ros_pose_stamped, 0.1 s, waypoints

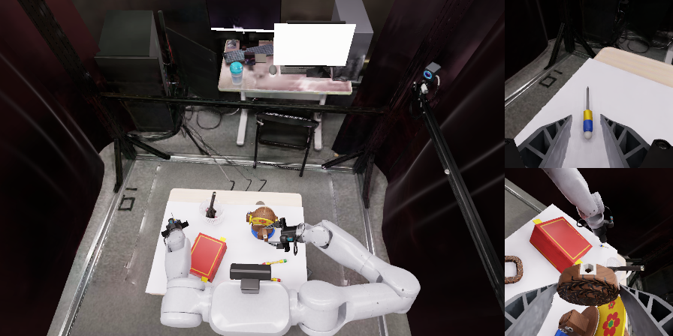R 313 -56 330, 13 86 -49, 83 18 54, 58. L 460 445 70, 69 38 -62, 48 -87 0, 28. Camera -105 -16 1518, 54 3 -84, 4 -100 -1
right_pose: {position: {x: 0.3132, y: -0.0561, z: 0.3301}, orientation: {x: -0.437, y: -0.744, z: -0.470, w: 0.187}}
right_gripper: {position: 0.0575}
left_pose: {position: {x: 0.4602, y: 0.4452, z: 0.0699}, orientation: {x: -0.871, y: -0.224, z: -0.424, w: 0.111}}
left_gripper: {position: 0.0276}

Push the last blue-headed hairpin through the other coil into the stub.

right_pose: {position: {x: 0.3266, y: -0.0730, z: 0.3244}, orientation: {x: -0.450, y: -0.741, z: -0.461, w: 0.188}}
right_gripper: {position: 0.0170}
left_pose: {position: {x: 0.4602, y: 0.4454, z: 0.0704}, orientation: {x: -0.871, y: -0.224, z: -0.423, w: 0.111}}
left_gripper: {position: 0.0275}
